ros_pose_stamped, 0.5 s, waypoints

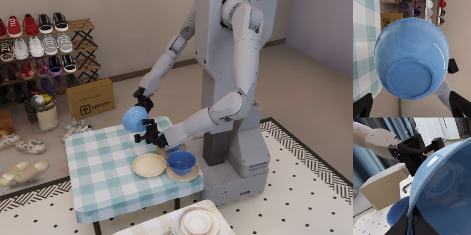R 449 -45 278, 8 100 2, 89 -6 -45, 3. L 496 88 267, 22 -96 -18, 4 -17 98, 89. Base. Camera 825 1534 1343, -28 -78 -56, -94 34 0
right_pose: {position: {x: 0.4492, y: -0.0452, z: 0.2782}, orientation: {x: -0.610, y: -0.342, z: -0.399, w: 0.592}}
right_gripper: {position: 0.0033}
left_pose: {position: {x: 0.4960, y: 0.0876, z: 0.2674}, orientation: {x: 0.763, y: 0.085, z: 0.072, w: 0.637}}
left_gripper: {position: 0.0888}
base: {forward: 0.0000, left: 0.0000, turn_left: 0.000}

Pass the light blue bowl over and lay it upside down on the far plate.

right_pose: {position: {x: 0.4493, y: -0.0452, z: 0.2783}, orientation: {x: -0.610, y: -0.342, z: -0.399, w: 0.592}}
right_gripper: {position: 0.0000}
left_pose: {position: {x: 0.5039, y: 0.0491, z: 0.2618}, orientation: {x: 0.759, y: 0.085, z: 0.070, w: 0.641}}
left_gripper: {position: 0.0900}
